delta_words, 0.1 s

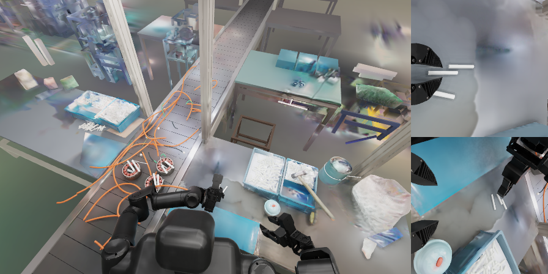R 290 994 259, -42 71 57, 81 0 59, 51. L 74 1116 488, 21 77 60, 94 0 -34, 14. Camera 1149, 0 78 62, 100 0 0

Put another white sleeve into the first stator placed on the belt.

R open 1 L right 3 down 15 away 10 tipaway 0 open 1
